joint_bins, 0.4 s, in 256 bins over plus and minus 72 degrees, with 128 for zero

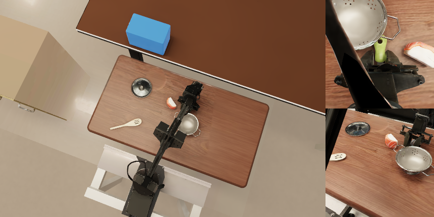R joints -9 45 -19 1 95 -2, 350 -60 17, -47 8 -88, 16 99 0, 20. Camera 115 -35 1076, 19 7 -98, 32 -95 0

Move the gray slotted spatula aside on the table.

128 128 129 128 127 128 59
